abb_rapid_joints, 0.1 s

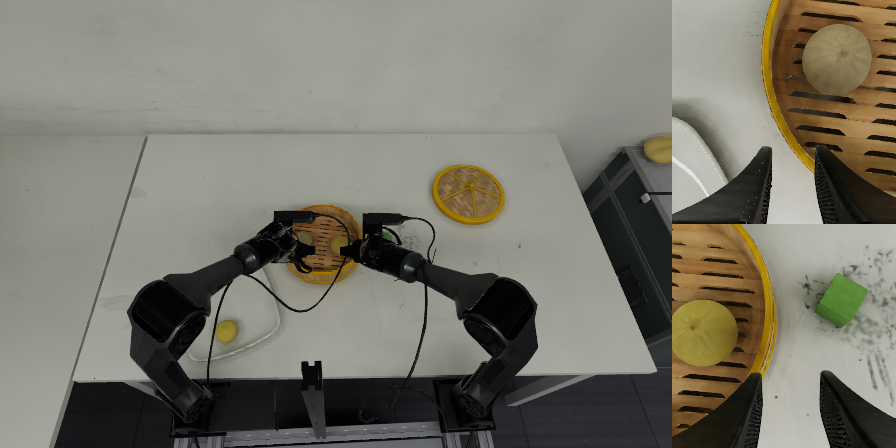R joints 42 98 -62 -35 42 68, 335 -94 107, 50 -2 -86, -2 -100 1, 31. L joints -39 99 -65 19 45 -48, 331 111 97, 36 1 -93, -1 -100 -2, 23. Camera -146 12 987, 54 -2 -84, -2 -100 1
T_ROB_R: MoveAbsJ [42.0,98.1,-62.4,-34.5,41.6,67.8], vmax, fine, tool0;
T_ROB_R: g_MoveTo 30.7;
T_ROB_L: MoveAbsJ [-38.6,98.6,-65.3,18.9,45.4,-48.0], vmax, fine, tool0;
T_ROB_L: g_MoveTo 22.8;

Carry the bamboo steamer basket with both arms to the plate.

T_ROB_R: MoveAbsJ [40.8,102.2,-70.7,-31.1,46.0,64.5], vmax, fine, tool0;
T_ROB_R: g_MoveTo 38.3;
T_ROB_L: MoveAbsJ [-32.3,100.5,-72.0,14.2,48.4,-36.7], vmax, fine, tool0;
T_ROB_L: g_MoveTo 33.7;
